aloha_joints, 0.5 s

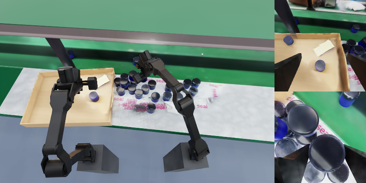R joints 29 137 129 -55 -4 -8, 497 -20 111, 36 27 -89, 61 -80 0, 54. L joints 0 69 73 -45 -1 0, 346 311 290, 76 2 -65, 3 -100 -1, 86. Camera -110 16 959, 49 0 -87, -2 -100 -2
[0.007, 1.197, 1.274, -0.781, -0.016, -0.007, 1.00, 0.500, 2.394, 2.254, -0.958, -0.067, -0.134, 0.62]

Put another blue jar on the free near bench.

[0.007, 1.197, 1.274, -0.781, -0.016, -0.007, 1.00, 0.683, 2.195, 1.932, -0.841, 0.008, 0.025, 0.50]
